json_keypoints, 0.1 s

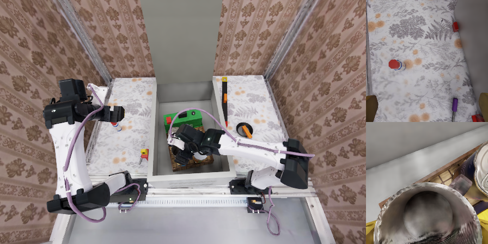R 143 38 142, 15 50 -86, 96 -30 0, 76. L 258 330 304, 57 -7 -82, -13 -99 0, 92. Camera -108 3 845, 50 3 -87, 0 -100 -3
{"right": {"points": [124.8, -21.2, 244.8, 96.8, 52.5, 142.4, 188.6, 24.1, 141.9]}, "left": {"points": [190.1, 338.5, 402.4, 251.0, 274.8, 303.6, 265.1, 385.6, 303.9]}}

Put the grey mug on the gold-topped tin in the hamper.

{"right": {"points": [124.9, -20.0, 229.6, 116.4, 46.8, 126.5, 169.3, 30.5, 126.5]}, "left": {"points": [190.2, 338.6, 402.2, 251.0, 274.3, 303.5, 265.2, 386.0, 303.7]}}
